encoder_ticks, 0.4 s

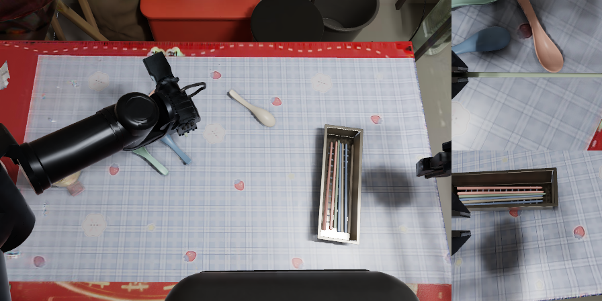R joints -14 -68 19 -88 -136 76 -52, 335 -381 188, 3 26 -97, -14 -96 -26, 15. L joints -54 33 -82 -79 136 10 69, 474 145 77, 16 8 -98, 44 -90 0, 6. Camera 156 33 908, 29 0 -96, 1 -100 0
1893,1280,2259,1045,502,2911,1453,15,1439,2420,1110,1149,3598,2166,2829,6

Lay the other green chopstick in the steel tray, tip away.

1892,1278,2259,1043,502,2911,1455,16,1446,2421,1112,1130,3604,2166,2825,0
